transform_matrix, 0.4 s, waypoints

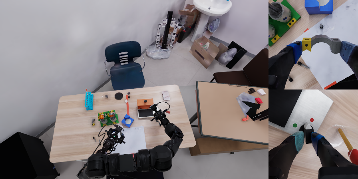R 371 -260 51, 41 -6 -91, 43 -86 25, 11. L 229 78 145, 52 -24 -82, -58 -80 -13, 58. Camera -42 -37 1251, 50 -3 -87, -11 -99 -2
right matrix: 0.801 0.433 0.414 0.371 0.499 -0.865 -0.060 -0.260 0.332 0.255 -0.908 0.051; gripper: 0.011
left matrix: 0.626 -0.583 0.518 0.229 -0.547 -0.801 -0.242 0.078 0.557 -0.132 -0.820 0.145; gripper: 0.058

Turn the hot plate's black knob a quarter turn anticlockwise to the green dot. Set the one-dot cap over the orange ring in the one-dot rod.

right matrix: 0.639 0.643 0.421 0.370 0.721 -0.692 -0.037 -0.263 0.268 0.327 -0.906 0.051; gripper: 0.000
left matrix: 0.530 -0.451 0.718 0.254 -0.421 -0.875 -0.239 0.107 0.736 -0.176 -0.653 0.180; gripper: 0.017
